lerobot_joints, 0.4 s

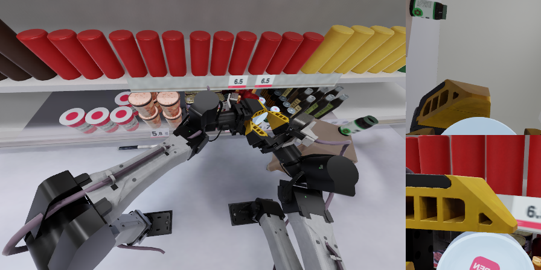R joints -16 34 24 25 -42 9, 266 -192 302, 88 44 19, 45 -89 0, 70. L joints -43 98 69 34 44 -102, 279 -192 303, 5 -100 6, 14 6 99, 44. Camera 77 11 572, 48 -8 -87, -9 -100 4
{"right_j1.pos": -16.2, "right_j2.pos": 34.4, "right_j3.pos": 23.5, "right_j4.pos": 24.7, "right_j5.pos": -41.9, "right_j6.pos": 9.2, "right_grip.pos": 74, "left_j1.pos": -43.4, "left_j2.pos": 97.9, "left_j3.pos": 69.2, "left_j4.pos": 33.6, "left_j5.pos": 44.0, "left_j6.pos": -102.1, "left_grip.pos": 47}

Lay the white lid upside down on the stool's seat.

{"right_j1.pos": -16.2, "right_j2.pos": 34.4, "right_j3.pos": 23.6, "right_j4.pos": 24.8, "right_j5.pos": -41.7, "right_j6.pos": 9.2, "right_grip.pos": 36, "left_j1.pos": -43.4, "left_j2.pos": 97.9, "left_j3.pos": 69.2, "left_j4.pos": 33.6, "left_j5.pos": 44.1, "left_j6.pos": -102.1, "left_grip.pos": 36}
